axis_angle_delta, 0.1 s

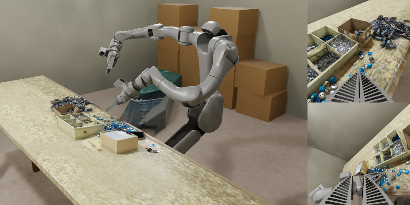R 532 -306 278, 36 89 -30, 30 -41 -86, 23. L 589 -142 78, 63 -42 -66, -56 -83 -1, 0. Camera 961 1686 797, -32 -88 -34, -94 34 0

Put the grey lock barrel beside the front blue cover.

right position: 0.0 0.0 0.0; gripper: 2.4
left position: -0.2 0.2 -1.0; rotation: -0.11 0.65 -0.75 0.7; gripper: 3.1
